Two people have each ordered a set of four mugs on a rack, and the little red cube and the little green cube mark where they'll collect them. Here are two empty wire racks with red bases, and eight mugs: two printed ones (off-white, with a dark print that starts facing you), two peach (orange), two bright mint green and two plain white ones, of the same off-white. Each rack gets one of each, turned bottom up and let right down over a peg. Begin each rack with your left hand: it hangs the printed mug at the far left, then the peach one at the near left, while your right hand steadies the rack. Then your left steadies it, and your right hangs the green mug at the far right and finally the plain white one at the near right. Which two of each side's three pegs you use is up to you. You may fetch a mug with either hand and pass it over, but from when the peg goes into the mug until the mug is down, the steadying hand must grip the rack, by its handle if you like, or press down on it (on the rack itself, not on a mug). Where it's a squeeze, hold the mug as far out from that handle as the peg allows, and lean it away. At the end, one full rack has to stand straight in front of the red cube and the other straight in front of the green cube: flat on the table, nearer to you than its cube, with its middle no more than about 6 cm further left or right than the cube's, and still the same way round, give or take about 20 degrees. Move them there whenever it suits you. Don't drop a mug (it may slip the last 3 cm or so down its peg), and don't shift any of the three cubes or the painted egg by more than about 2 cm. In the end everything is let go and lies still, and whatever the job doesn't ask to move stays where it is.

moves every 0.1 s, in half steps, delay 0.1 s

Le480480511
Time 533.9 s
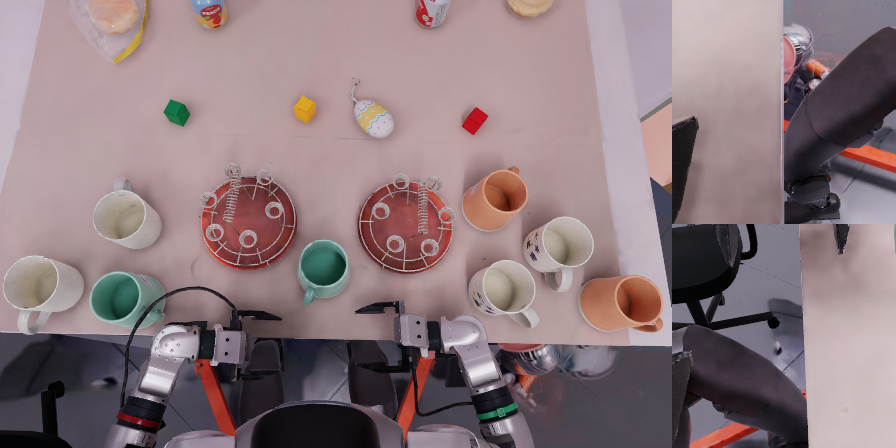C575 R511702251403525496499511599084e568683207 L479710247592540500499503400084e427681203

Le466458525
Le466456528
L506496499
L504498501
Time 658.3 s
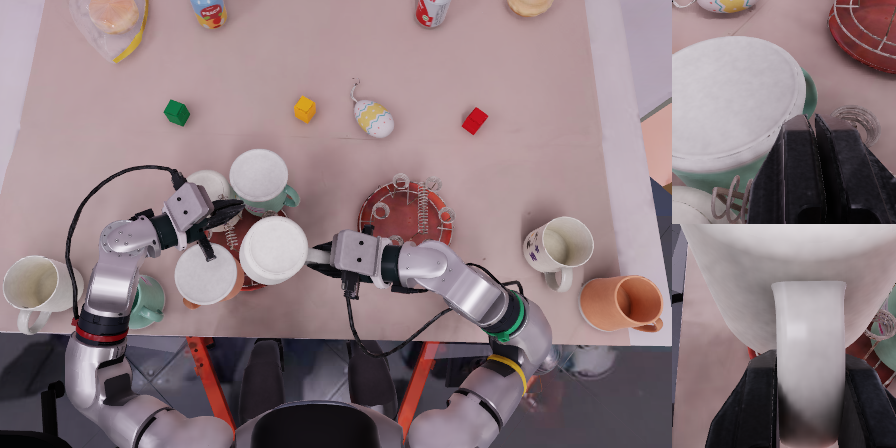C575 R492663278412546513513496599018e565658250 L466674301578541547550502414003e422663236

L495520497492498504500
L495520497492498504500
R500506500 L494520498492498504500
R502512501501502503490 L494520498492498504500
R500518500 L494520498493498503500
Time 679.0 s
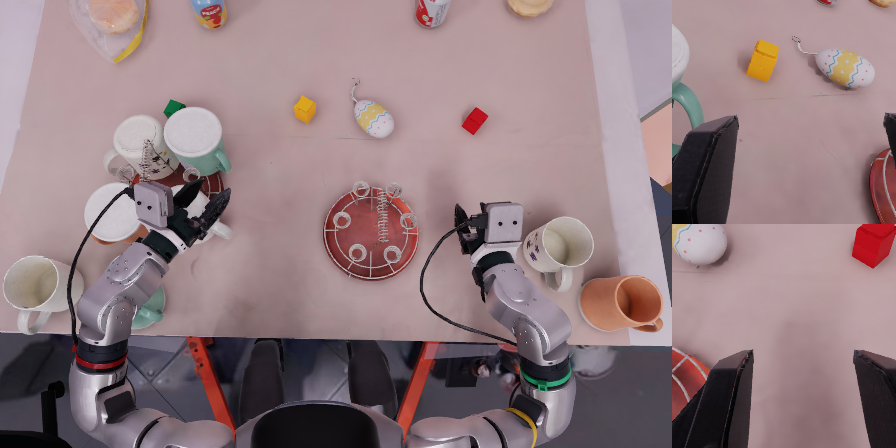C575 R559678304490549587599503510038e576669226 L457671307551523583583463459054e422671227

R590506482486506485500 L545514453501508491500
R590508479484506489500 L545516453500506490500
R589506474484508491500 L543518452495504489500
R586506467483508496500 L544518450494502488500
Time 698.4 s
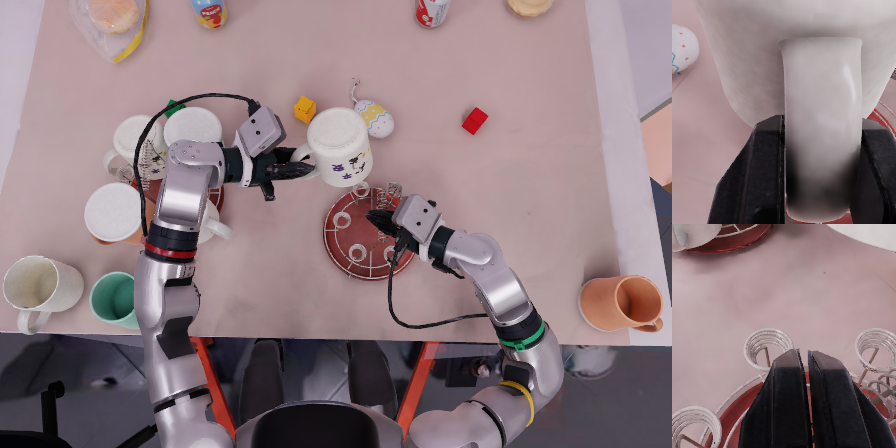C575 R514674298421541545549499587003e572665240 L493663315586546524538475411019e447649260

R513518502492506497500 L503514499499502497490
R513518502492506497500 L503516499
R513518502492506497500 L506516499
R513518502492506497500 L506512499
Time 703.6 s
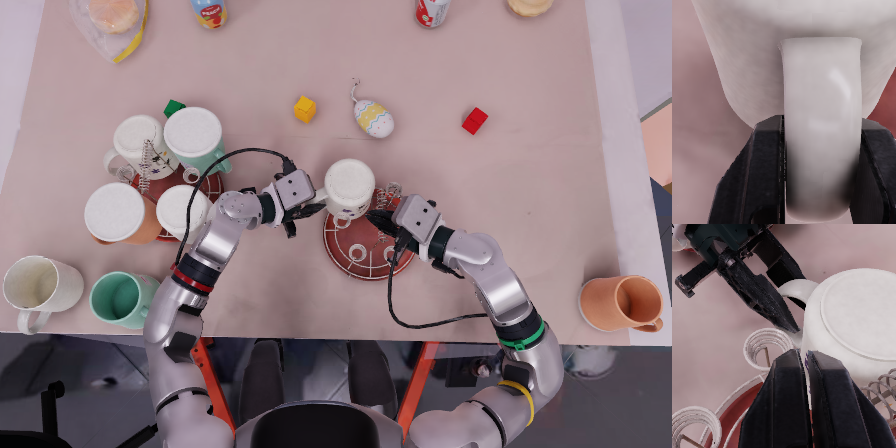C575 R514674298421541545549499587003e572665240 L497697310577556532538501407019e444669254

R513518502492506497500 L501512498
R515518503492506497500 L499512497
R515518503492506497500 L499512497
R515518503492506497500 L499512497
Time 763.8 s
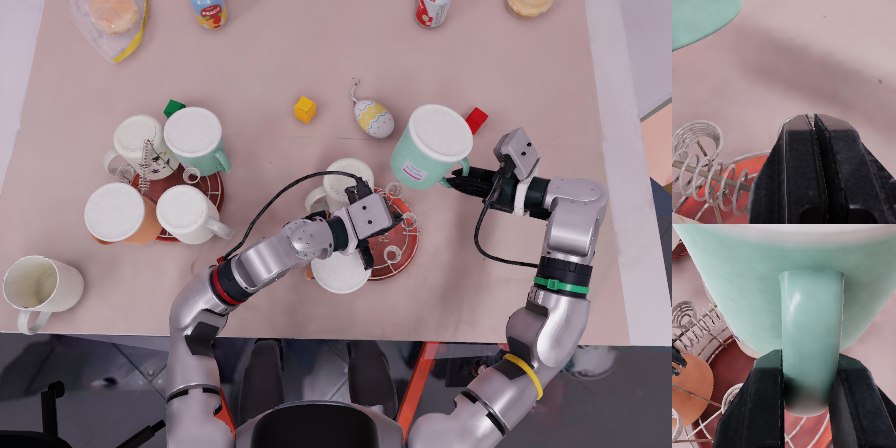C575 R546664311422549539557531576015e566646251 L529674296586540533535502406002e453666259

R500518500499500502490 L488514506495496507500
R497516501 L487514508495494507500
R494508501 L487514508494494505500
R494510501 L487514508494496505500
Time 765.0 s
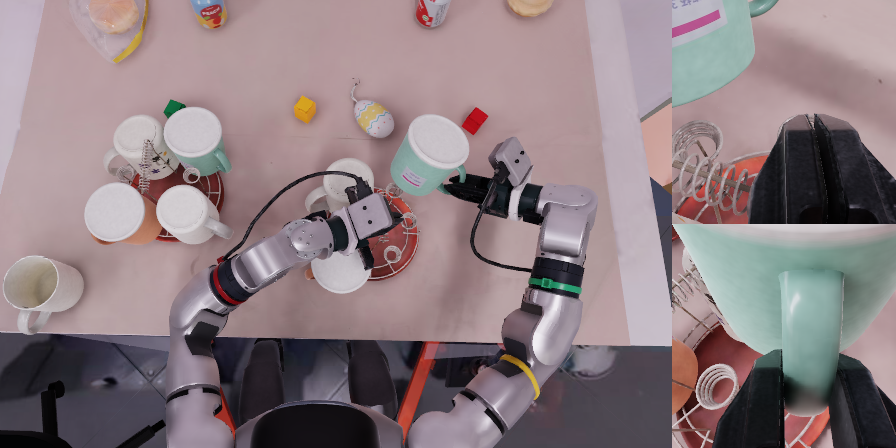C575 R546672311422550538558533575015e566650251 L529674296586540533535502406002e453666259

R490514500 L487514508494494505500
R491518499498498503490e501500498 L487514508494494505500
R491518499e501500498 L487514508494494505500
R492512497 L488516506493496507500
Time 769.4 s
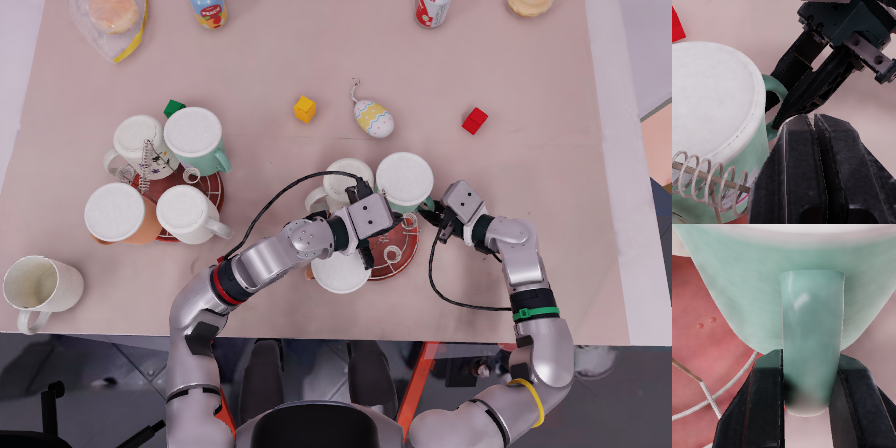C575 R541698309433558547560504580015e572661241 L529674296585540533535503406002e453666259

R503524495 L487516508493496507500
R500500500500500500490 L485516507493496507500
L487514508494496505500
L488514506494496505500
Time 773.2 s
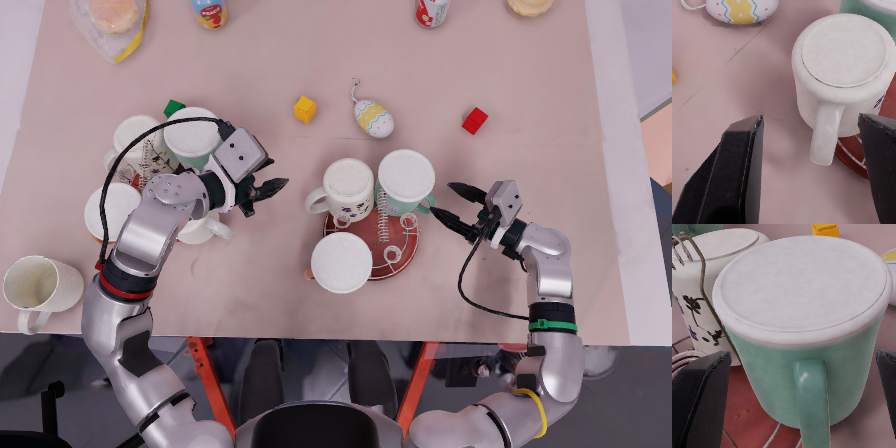C575 R545681309420523555560519578055e574662237 L479661310565559548562495422037e433646253

R504488501504504515500 L444476514500482500500
R502486497505502518500 L432478514499480502500
R501484498505502521500 L415478514497474505500
R500486500504502515500 L443476512501482503500
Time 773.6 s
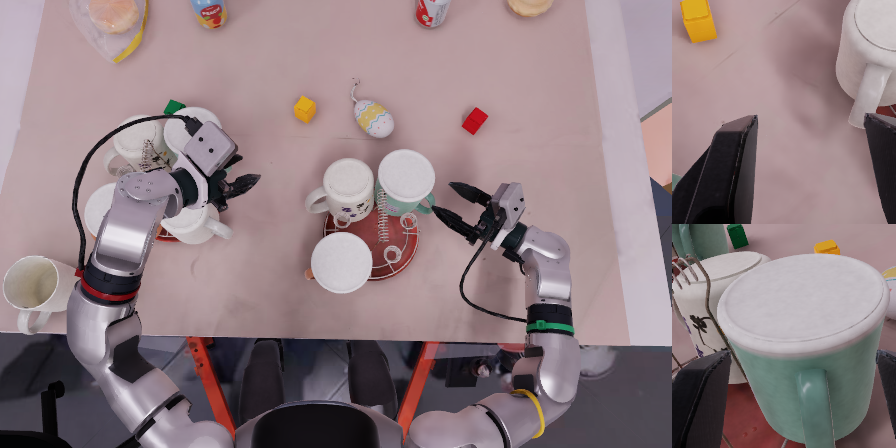C575 R546679308419515557559523578055e574663237 L468662312557564552570494429039e431644250

R503488499504502515500 L444480507501482503500
R502486497506502516500 L431484505498478503500
R503484495507502522500 L413484506497474505500
R503486495506500516500 L442480506500482500500
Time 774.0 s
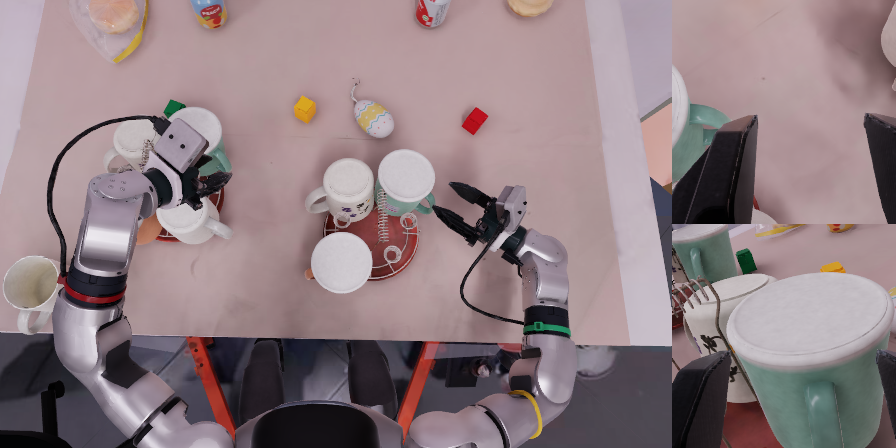C575 R546678308419508558558526577055e573665236 L459663312549568554577494436039e430642249

R502486494506500516500 L443484502500482500500
R503486492506502516500 L435486496499478502500
R502484490508502520500 L417490493495472504500
R499484494507500515500 L445486498499482502500
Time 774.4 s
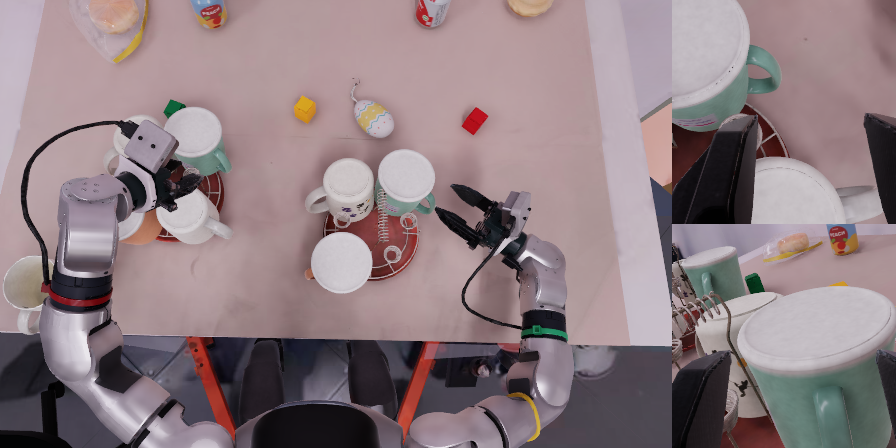C575 R546677307419498559556530577055e573667235 L445665311539574555585494448039e428640246

R500482493507498515500 L445490496499482502500
R501482488509498516500 L435492489497478501500
R504482483511500520500 L421496484494474501500
R501484488508500513500 L446492490498480499500
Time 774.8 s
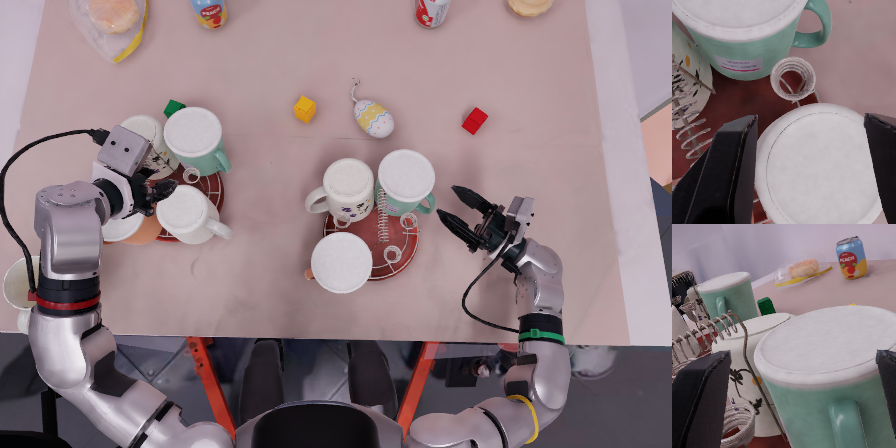C575 R546675305420489559553531579055e573669234 L435668309530578554591494458039e426639244

R499480487510498514500 L446492487499480502500
R500480483510498517500 L439496479496478502500
R503480478511498520500 L425504472493474503500
R501482484508498513500 L447498482497482501500
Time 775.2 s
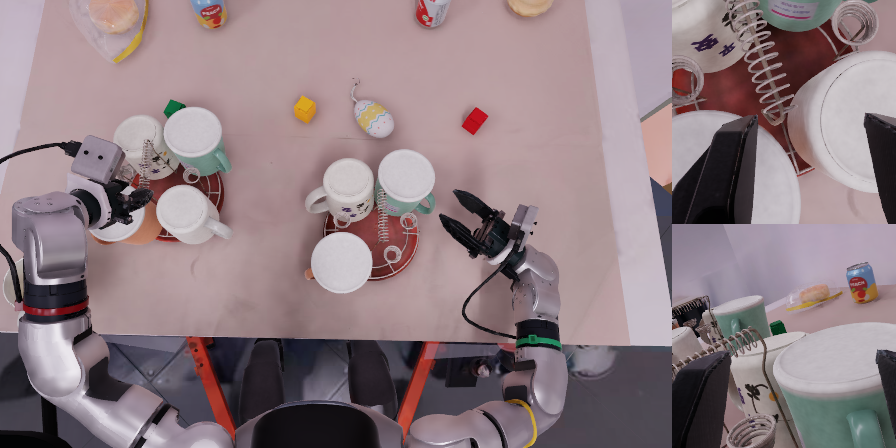C575 R547673303421479558550532580055e573671232 L425670305522582553595495469039e425639242

R501482481508498513500 L449498479496482499500
R502482477510498514500 L441500473494480501500
R503480471512498518500 L427504464493474503500
R501482481510498514500 L450496477499482502500
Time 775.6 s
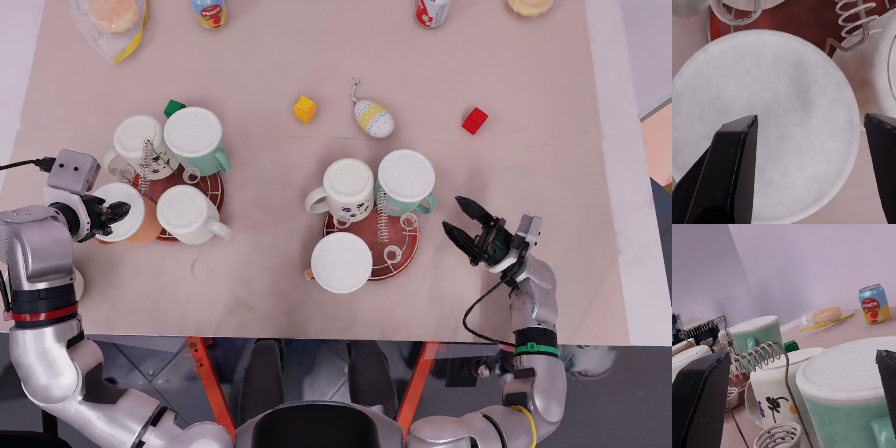C575 R547671300422472556548532582055e573672229 L417673300516586549597495478039e424639241

R503484478510498514500 L452500474496482502500
R503484471510498517500 L446502465493478503500
R506484463512498518500 L431506455491474503500
R503484475510498514500 L453500470494480501500
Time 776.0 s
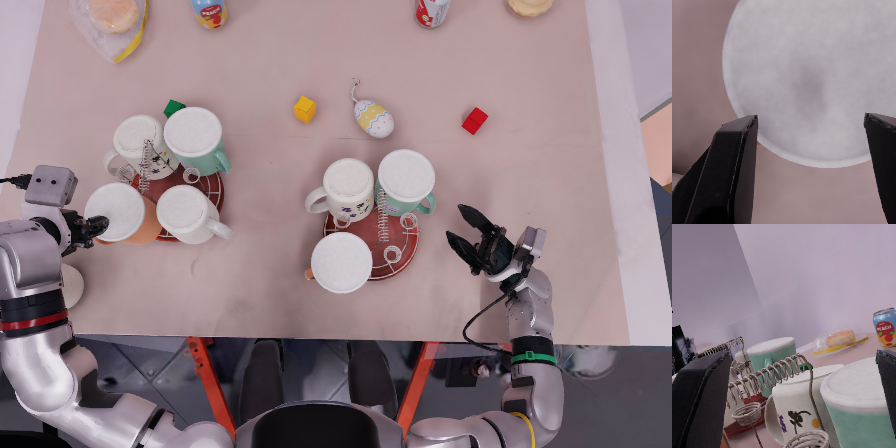C575 R548669295425462554544532584055e573674226 L406676293507590543599497490039e423639238

R504484473511498512500 L452500467496482502500
R505486465511498515500 L448502456493478503500
R507486459511498515500e493520468 L442504450491476503500
R506486470509498511500e492518477 L458498466495482504500
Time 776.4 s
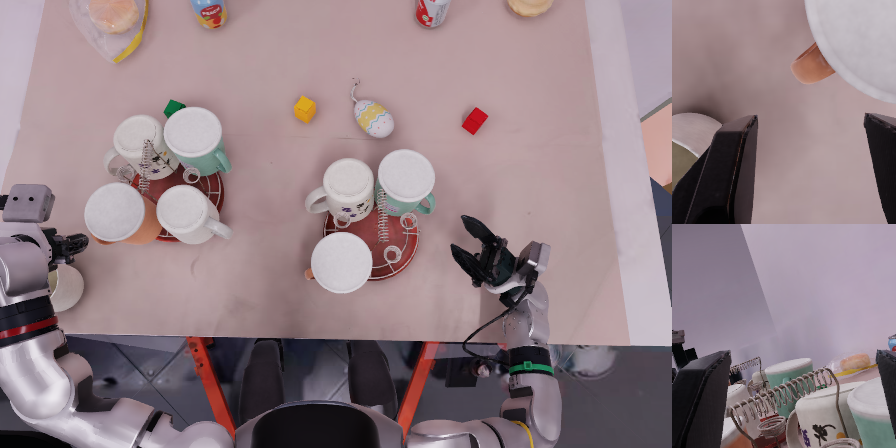C575 R549667290428452551541531586055e573676222 L398679286501593537600499501039e422639236

R502488472509498508500 L464496468496484502500
R501492474507498507500 L467496470499486502500
R499494473505498506500 L469496471497486501500
R502492477505498506500 L473494476499488502500
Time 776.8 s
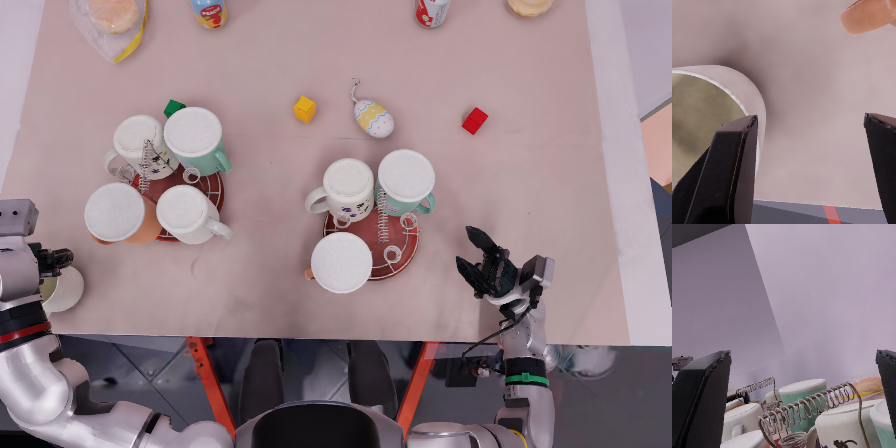C575 R550666285431446549539529587055e572678218 L393680280496595531600501509039e421639235

R502492480505498506500 L475494480501488503500
R503494482505498506500 L483492486502490501500
R503496485504498505500 L483492486502490501500
R502498487 L484492489502492501500
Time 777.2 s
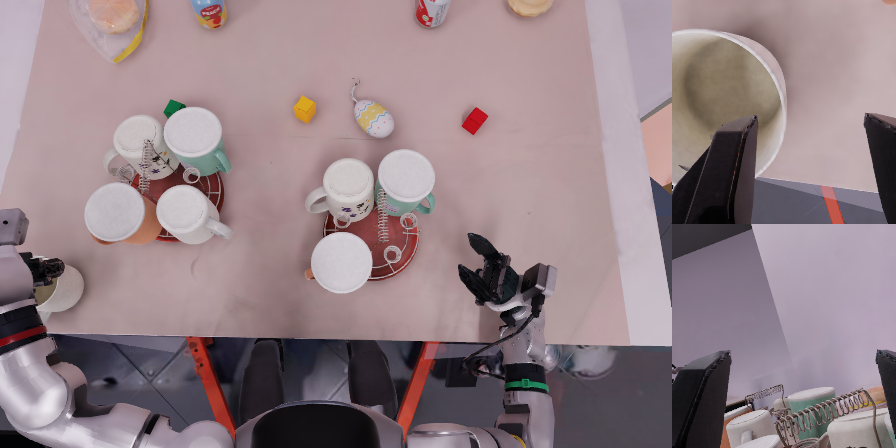C575 R550665282432443547538528588055e572679216 L390681276494596527599503513039e420639234

R502498487501500506500e491512489 L484490489503492499500
R500498486503500507500e489514488 L482492487502492501500
R498500489 L484492491504492501500
R497500493 L488490496504494501500
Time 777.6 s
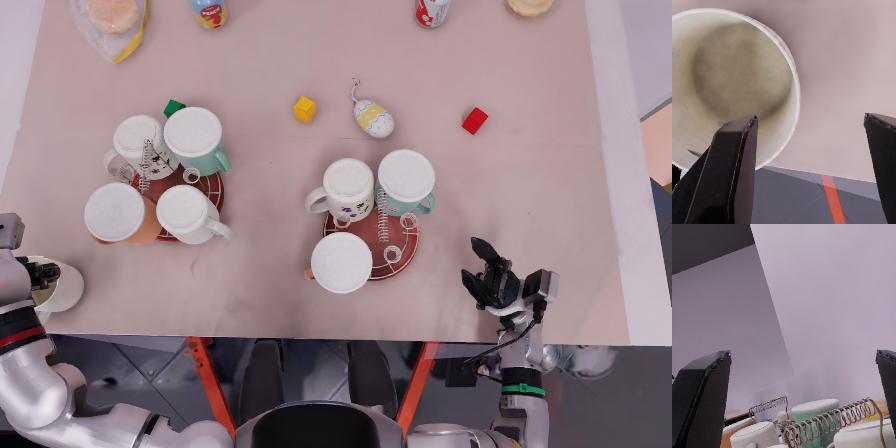C575 R551664281435440547538528588055e571680215 L388682274493596525599504515039e420639234

R496502495 L491488499506494499500
R496504495 L494488501506496499500
R496504495 L497488505507496500500
R496504495 L495488504507496500500
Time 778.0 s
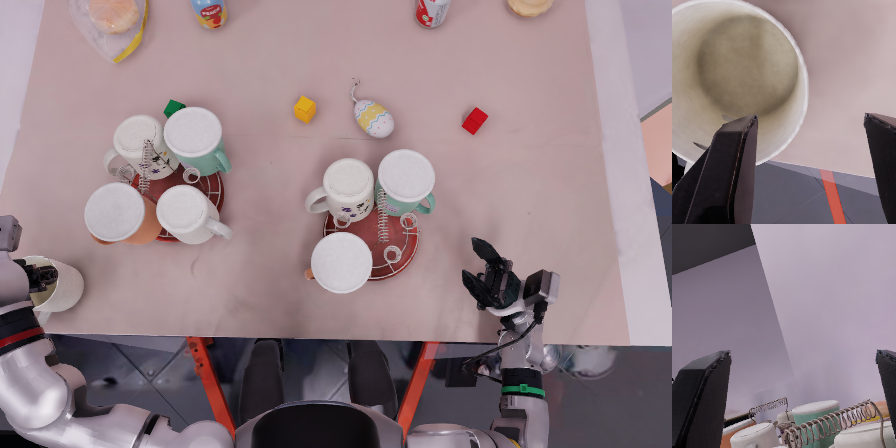C575 R551664280435440546538527589055e570680214 L387682273492597525599504516039e420639234

R497502498 L498490503506496499500
L499494502
hold
hold
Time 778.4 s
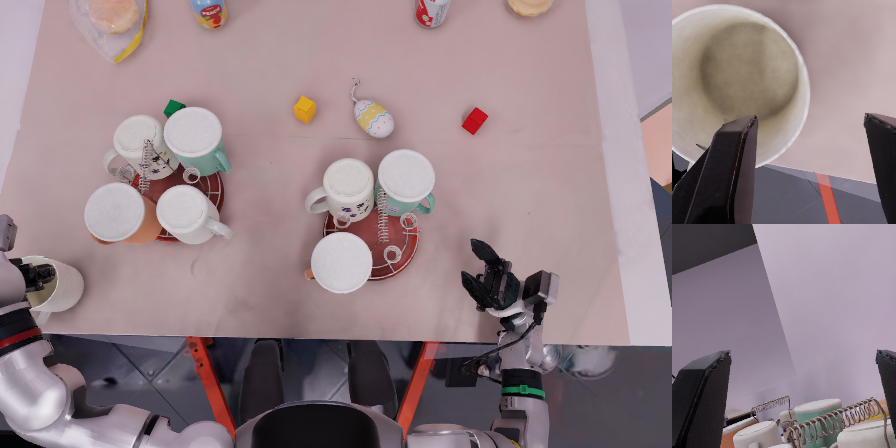C575 R551664280435440546537527589055e570680214 L387681274492596527598503518039e420639234

hold
hold
L501514503499502502500
L502528504497504501500
L505544506495506497500
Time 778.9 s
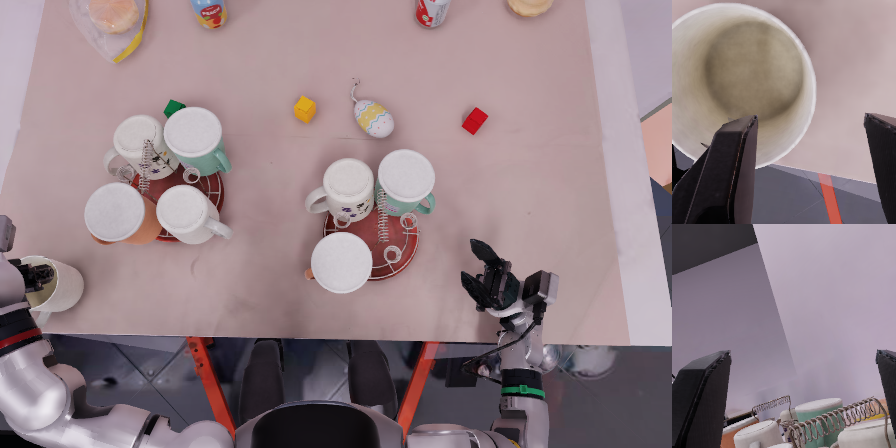C575 R550664280435440546537527589055e570680214 L386682273491596526598504518039e420639234

L508550510495506497500
L503552509
L502546508
L500538510
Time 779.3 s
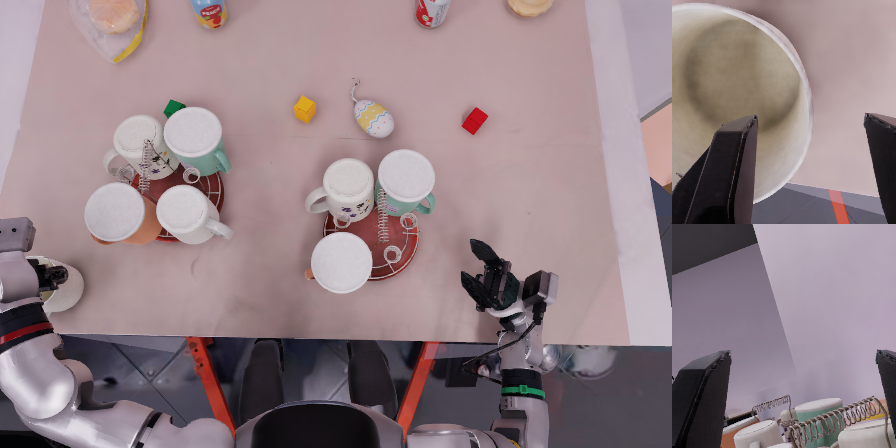C575 R550664280435440546537527589055e570680214 L387689274493597523599504515039e420642235

L501522506
L499518504
L501520503
L499522502
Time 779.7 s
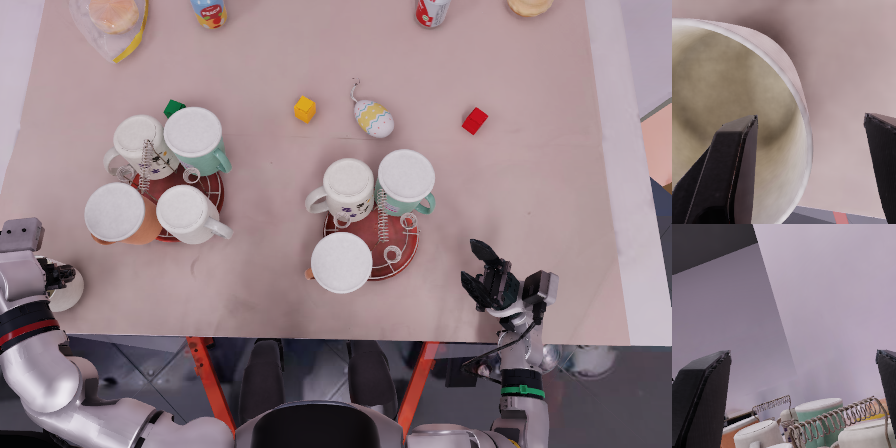C575 R550664280435440546537527589055e570680214 L387695276493597524599504515039e421645236

L499520502
L501518503
L499518502
L499518502
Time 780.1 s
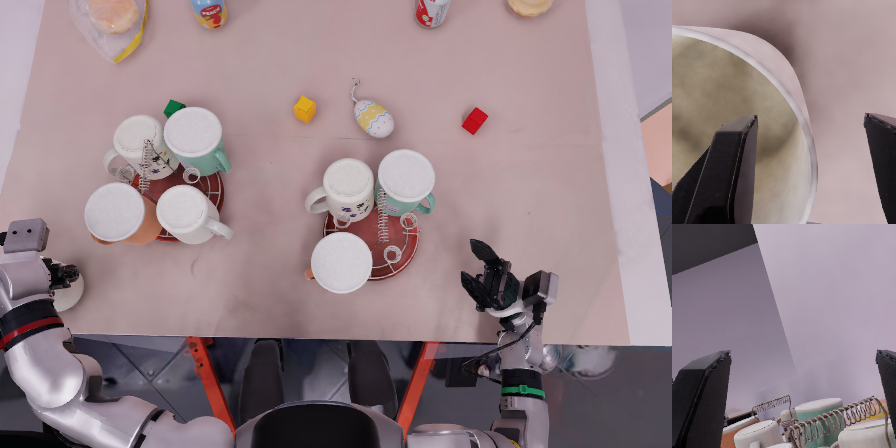C575 R550664280435440546537527589055e570680214 L387698276493597524599504515039e421647237

L500512500500500500460
L499506497500500500460
L499502497500500500476
L501502498499500497493
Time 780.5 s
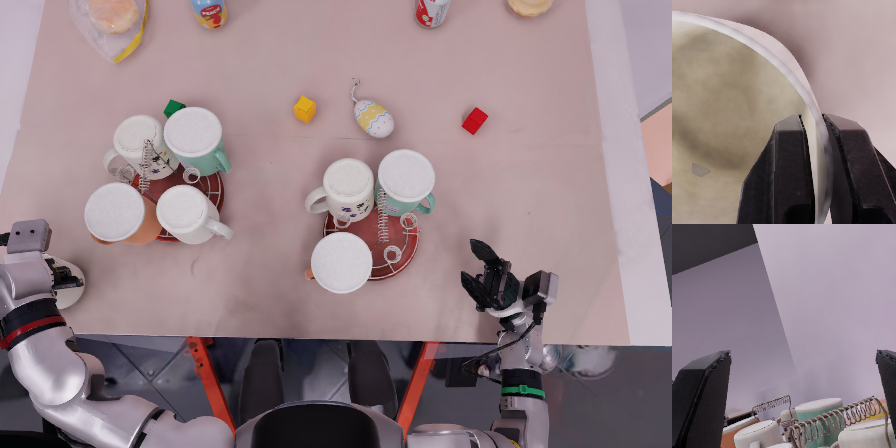C575 R550664280435440546537527589055e570680214 L387700277493597524599504515007e421647238

L499502497499498497493
L499502497498500499493
hold
hold
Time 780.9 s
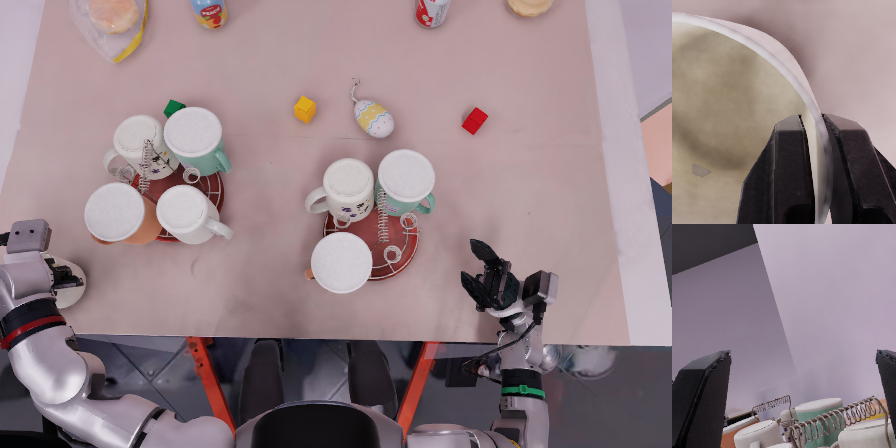C575 R550664280435440546537527589055e570680214 L387700277494597524599503515007e421647238

hold
hold
L500480500
R499500502 L501458503500496500493
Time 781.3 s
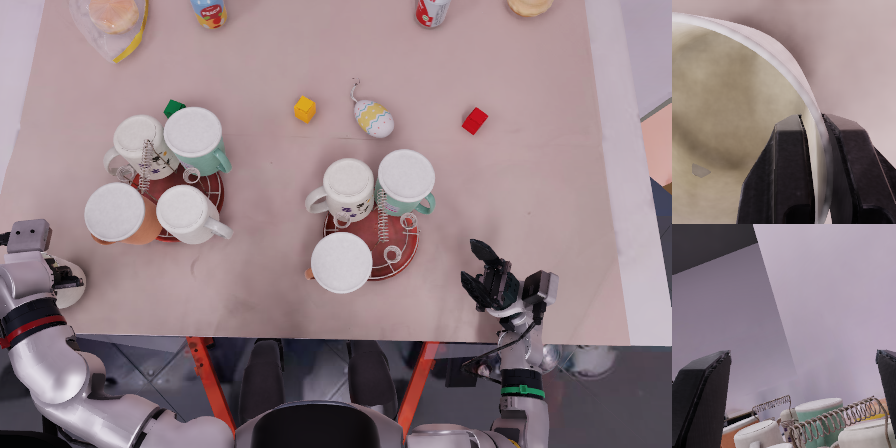C575 R550664280435440546537527589055e570680214 L387699277494597524599502514007e421647238

L501434513506498502493
R499498502 L500424517509498501493
L501424516512500501493
R498496503 L505426521517500500493
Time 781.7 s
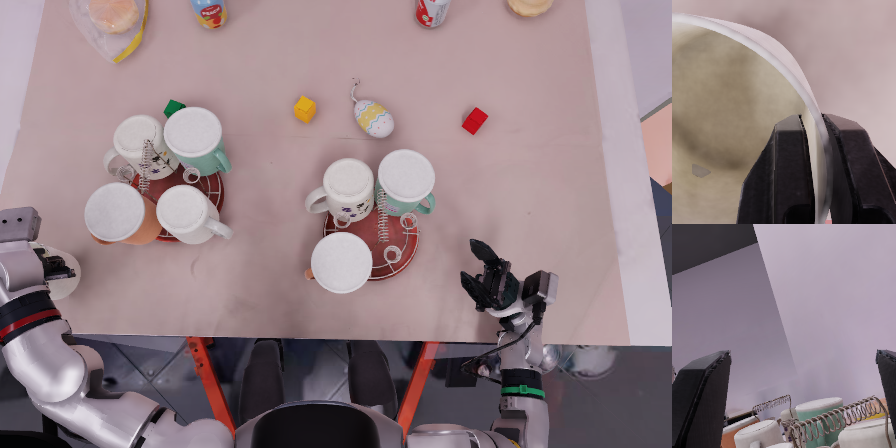C575 R550664280435440546537527589055e570680214 L389688280495596528599501515007e422643239

R498498503 L511430527520502499493
R498498503 L518426537526504498493
L513450526517504500493
R498498503 L517450524518504498493
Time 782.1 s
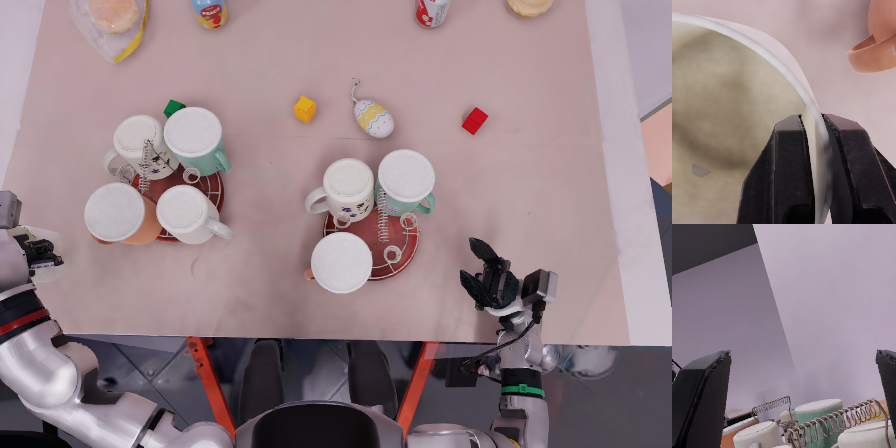C575 R550664280435440546537527589055e570680214 L391676285497592539599498514007e423638239

R498498503 L521438529524506497493
R498498503498498499500 L527420535529508496493
L519444525521506498493
R498498503 L526450525519508496493
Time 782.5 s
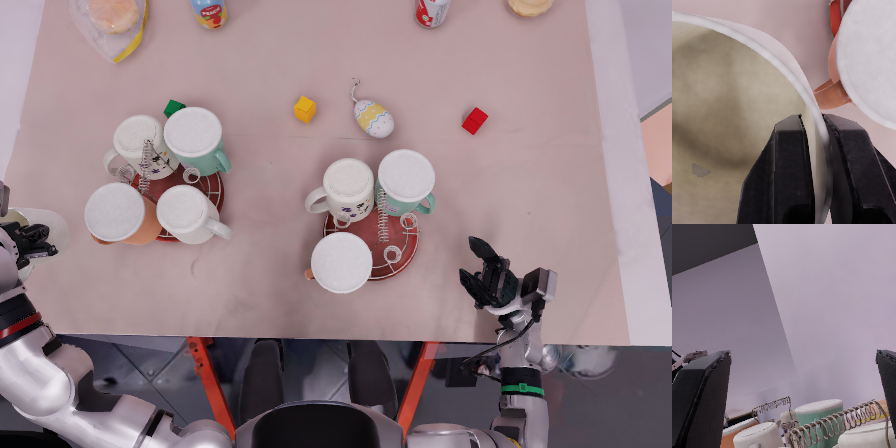C575 R550664281434440546537528589055e570680215 L394666289500586551599494512007e424634238

R498496503 L536446532523512494493
R498496503 L548432543529516493493
R498496503 L557438544528518491493
R497496505 L566444546527520489493
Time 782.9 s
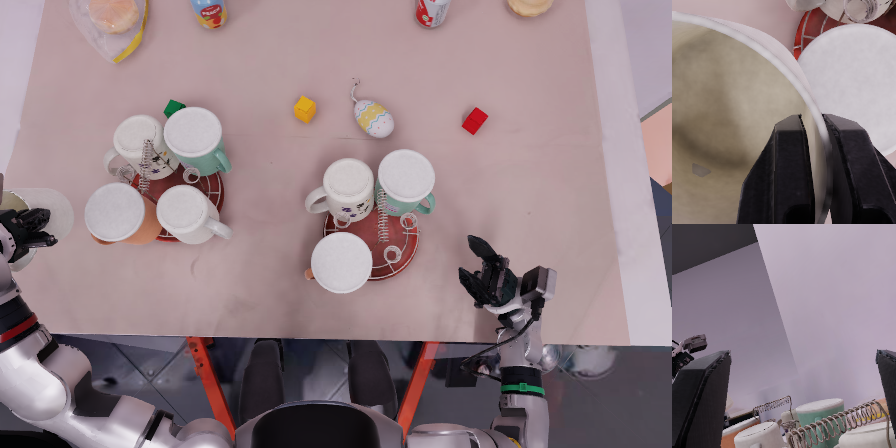C575 R549663281434440546536528589055e571680215 L399658293505580560599489506007e424632238

R497496505 L573446549525524488493
R498496503 L554458535517518493493
R498498503 L555460533517520493493
R498496503 L562462533518522491493
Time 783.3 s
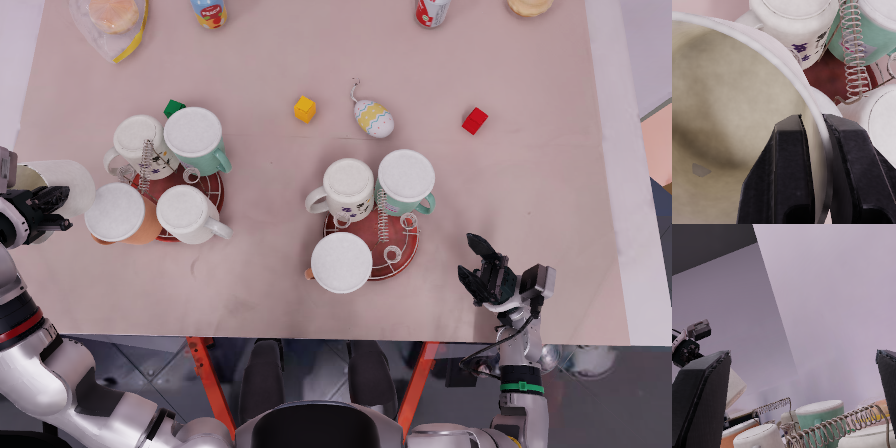C575 R549663282434440546536528589055e571680215 L409652300515573567599483496007e426631239

R498496503 L577454539521526488493
R498498503 L562462531516520491493
R498496503 L563464529514520490493
R498496503 L568466528515522489493
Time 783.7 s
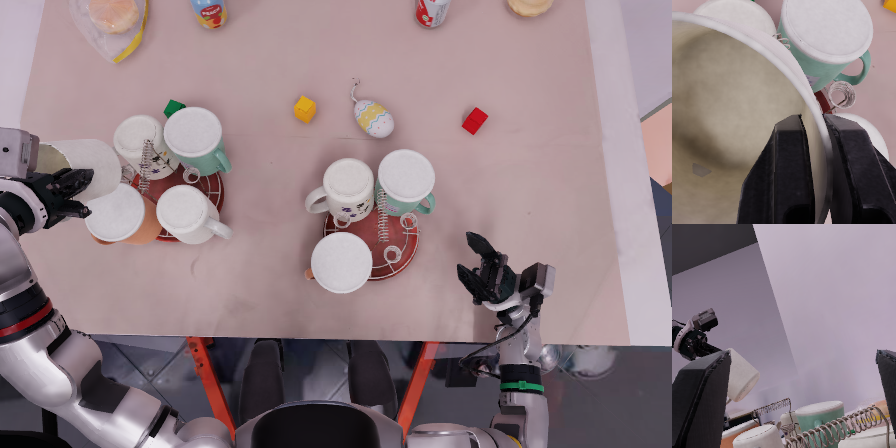C575 R549662282434440546536528589055e571680216 L418648305526567570596479485007e427630241

R498496503 L585460532519528486493
R498498503 L566466524517522490493
R498496503 L564470520514522487493
R498496503 L574470520512524486493
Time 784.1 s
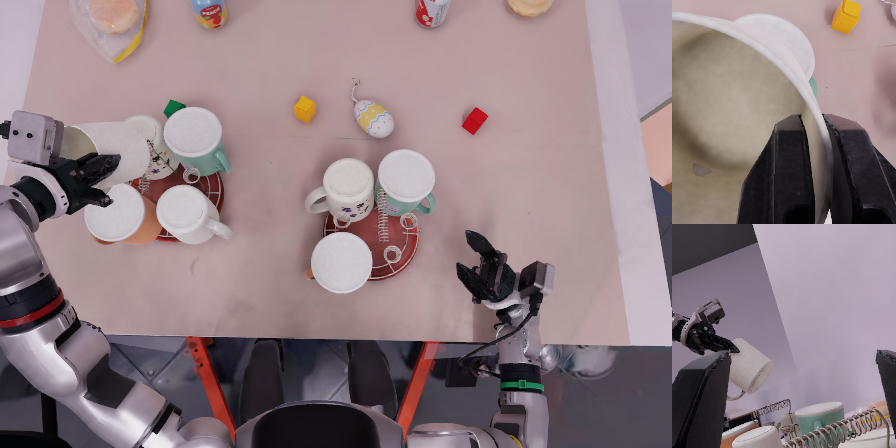C575 R548662283434440546536528589055e571680216 L428645309537561570593474473007e429630244

R497496505499500497500 L591468524514530483493
R497496505 L597464521515530481493
R497496505e495506504 L594466519516528480493
R497496505 L592468515514528480493
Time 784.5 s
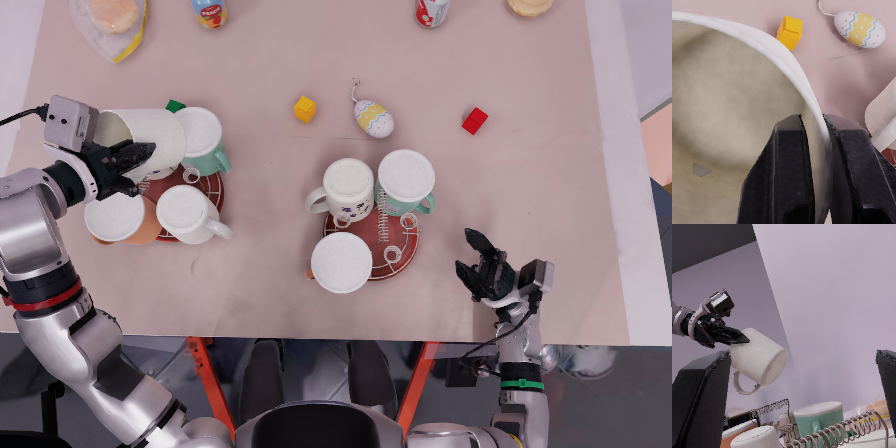C575 R548662283434441546536528589055e571680217 L442643313552555566586467460007e432630247

R499494504 L594466509513530477493
R499492504 L595466507512530476493
R499492504 L587466504512528476493
R498492506 L589468501512528476493
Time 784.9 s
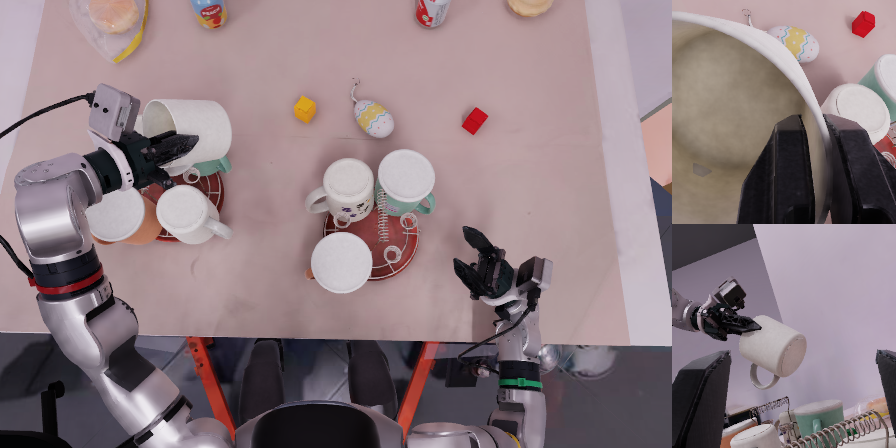C575 R547661284433441546536528589055e570681217 L457642315567547558574458448007e436632251

R498492506501500498500 L589468498511528474493
R498494503 L584466495512526476493
R498496503 L587462490511528474493
R497494505 L588464488509528472493
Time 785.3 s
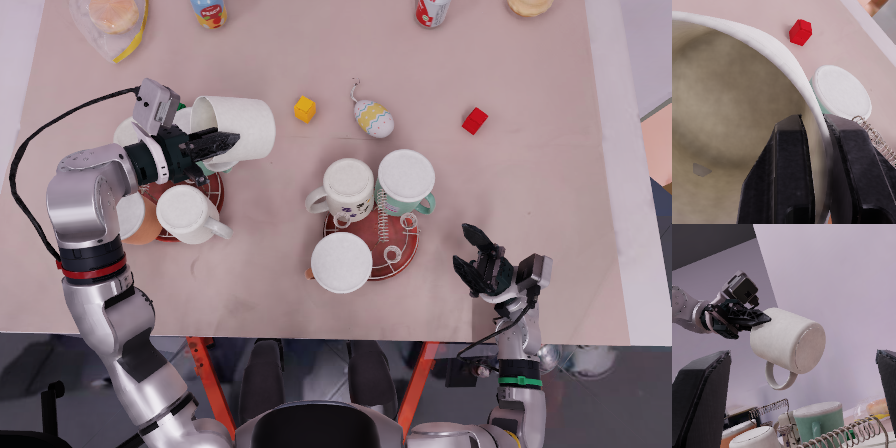C575 R547661285433441546536528589055e570681218 L470641315579537549561450439007e439634254

R497494505 L582462487510528475493
R497494505498498499500 L579460484509528472493
R495494507 L580462480509528470493
R497494505 L574460478508526471493
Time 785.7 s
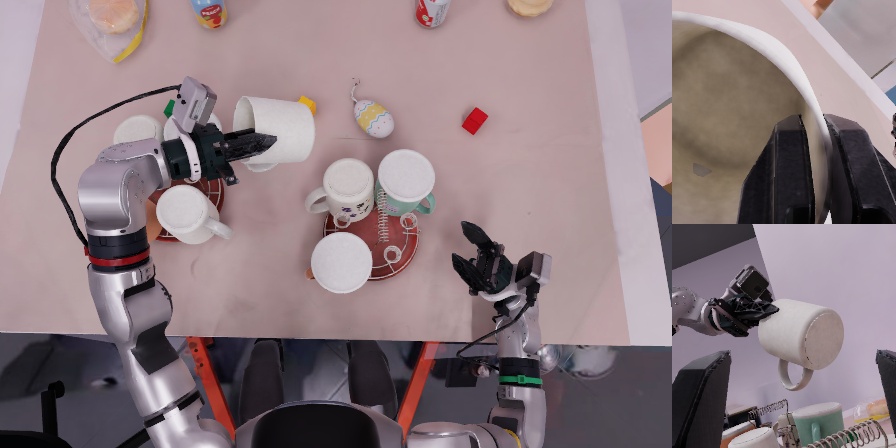C575 R546660286433442546536528589055e570681218 L483641314589527537546443432007e443637257

R497494505 L573460475508526471493
R495494507 L578458471508528467493
R497494505 L564460474508524471493
R497492505500498500500 L564456471507524469493
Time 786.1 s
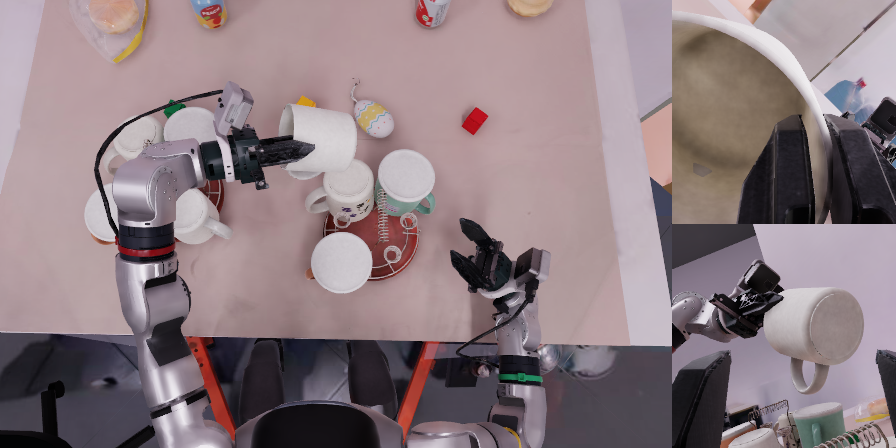C575 R546659287433442546536529589055e570680219 L495640311596515524528436429007e447641260

R495492507 L572456467506526463493
R497492505 L557458471507522469493
R497494505499500502500 L552454468508520467493
R497492508 L554452464508522464493
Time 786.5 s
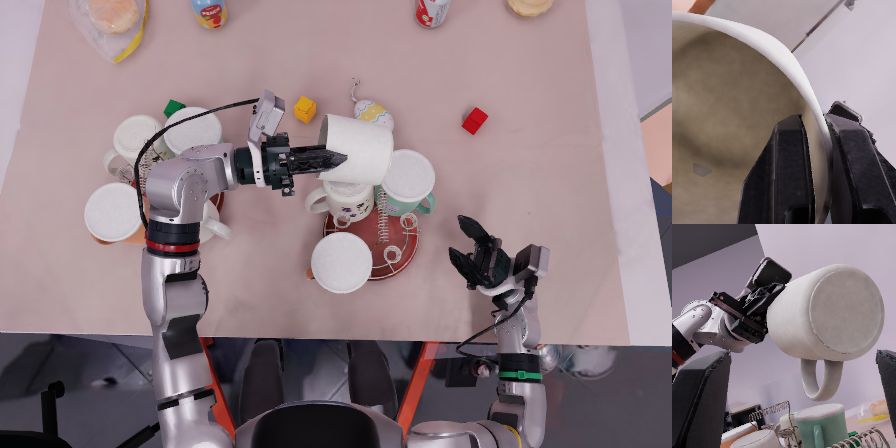C575 R545659288432442546535529589055e570680220 L505640308599502513511432428007e451645262

R497492505 L547454464506522467493
R498492506499498502500 L536450469507518469493
R499492504 L532454471506516467493
R498492506 L536458466504518466493
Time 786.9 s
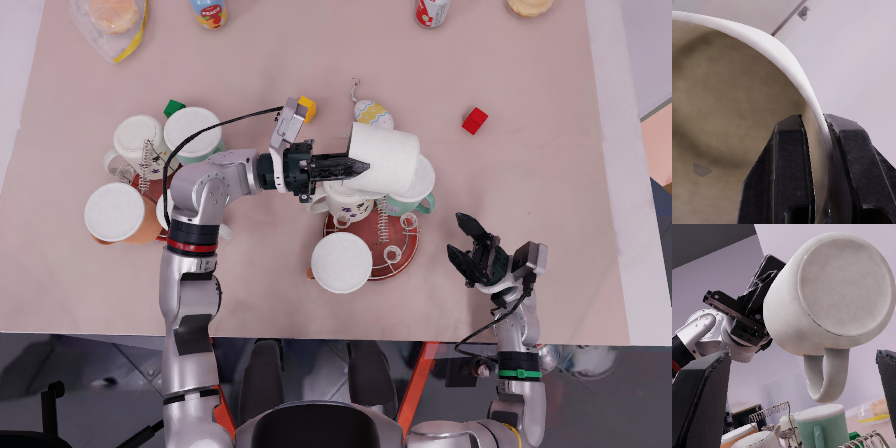C575 R544658288432443546535530589055e570680221 L513639304599489504495430429007e455649262

R501494506 L524456473507514473493
R502494504498500499500 L519456476507510476493
R502494504 L516458477507510476493
R502494504 L515458474507510476493
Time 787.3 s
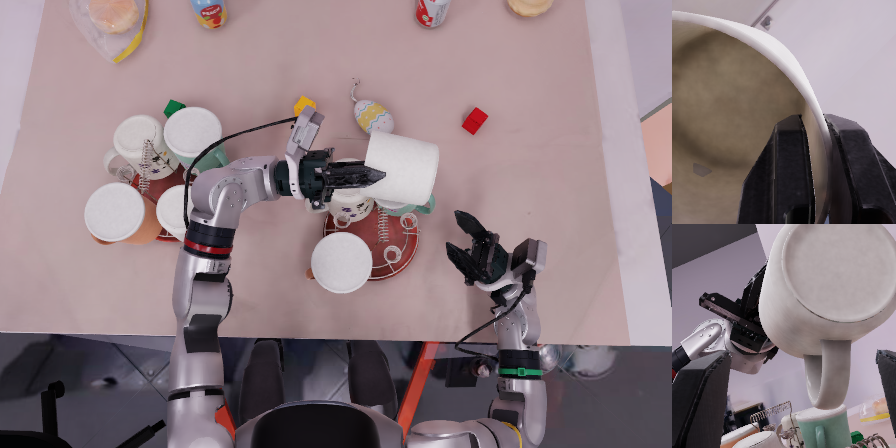C575 R544658289431443546534530589055e570680221 L518639301598479499483429431007e457653263

R501494503 L513458477507510476493
R501492503 L510458478507510476493
R501492503 L510460478506510477493
R501492503 L508460481506508477493
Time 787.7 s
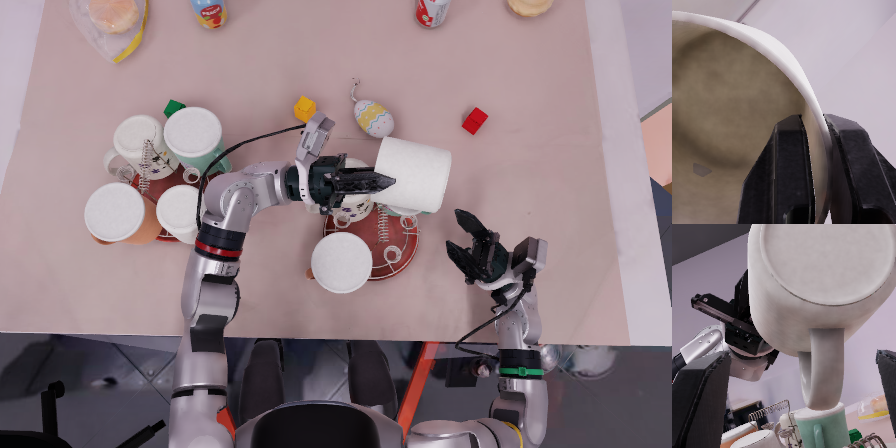C575 R544657290431444546535531589055e571679221 L521638299596472495476430432007e459655262

R501494503 L504460483507506483493
R502494501 L500460486509504484493
R502494501 L497464486508504488493
R502494501 L498464489508504488493
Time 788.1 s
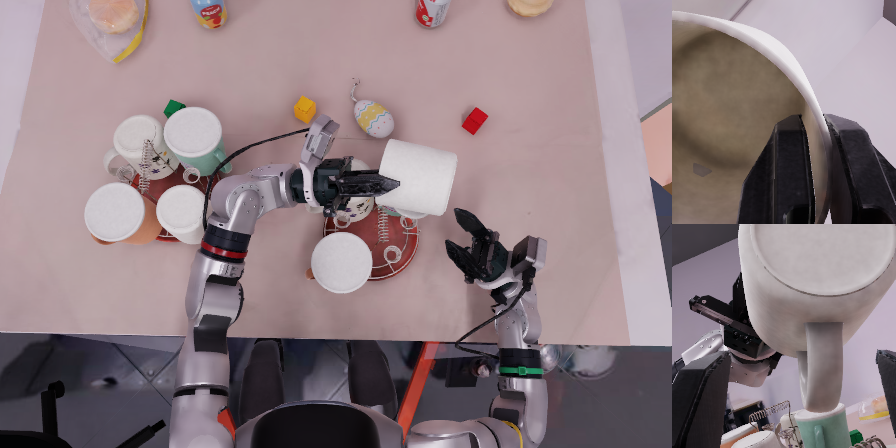C575 R543657290431444546534530589055e571679222 L522637298595468494472431433007e460656262

R502496501 L498464489508504488493
L498464489508504488493
L498470489507502490493
L500478490505502493493
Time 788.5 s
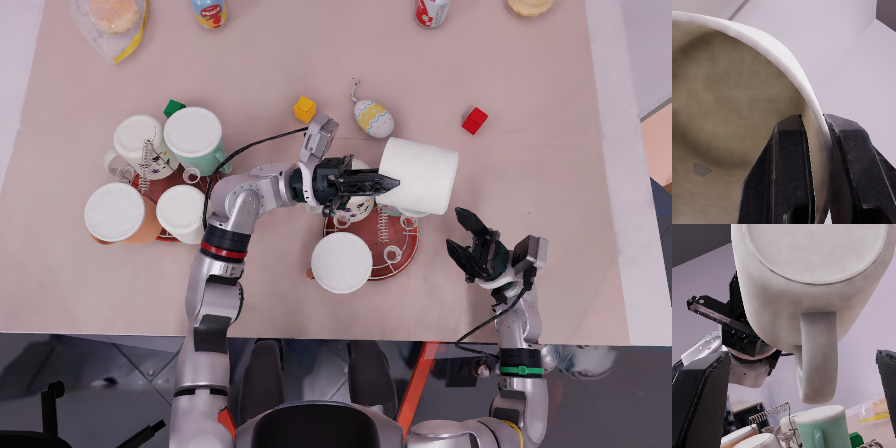C575 R543657290432443546534530589055e571679222 L522635297593465493470433432007e460656262

L501488496
hold
hold
hold
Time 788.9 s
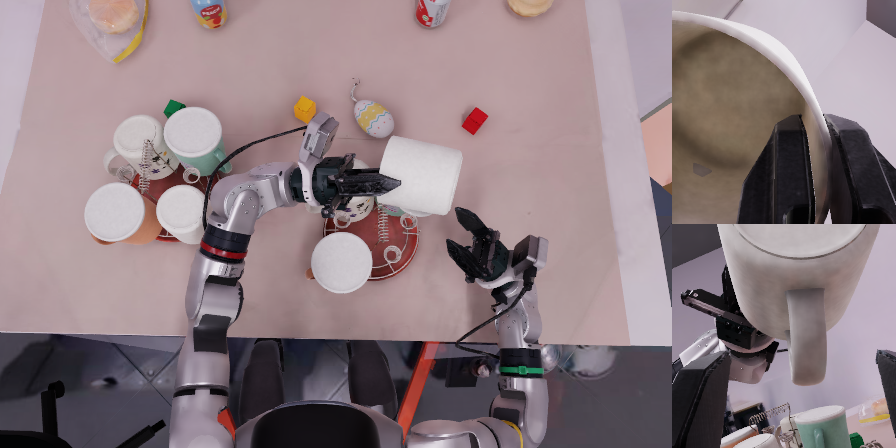C575 R543657290432443546534530589055e571679222 L522633296593463492468434432007e460656262

hold
R485498507503500499500
R470498516507500500500
R456500525508500498500
R453504526507500497500
